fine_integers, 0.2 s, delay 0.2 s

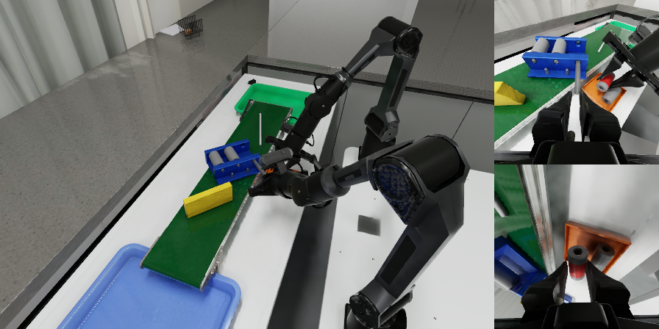R 270 -85 54, 32 34 -88, -92 -12 -38, 30. L 280 24 108, 57 -61 -55, -73 -68 0, 9. Camera 152 588 683, 23 -70 -67, -95 -31 0
26974,-8514,5414,-20449,16943,-430,2961,28004,2372,10794,22736,-9951,12189,918

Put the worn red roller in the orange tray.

28261,-8608,3018,-20152,17160,-403,0,28000,2376,10789,22737,-9956,12180,0
